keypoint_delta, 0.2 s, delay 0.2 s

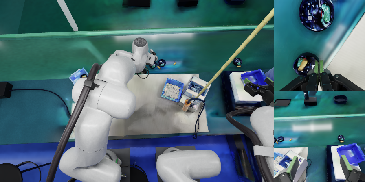R 527 734 306, -4 56 83, 100 1 4, 91. L 6 1099 527, 0 100 0, 53 0 -85, 5. Camera 1114, -2 95 33, 100 2 0

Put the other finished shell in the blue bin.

L492472497497501504501501495
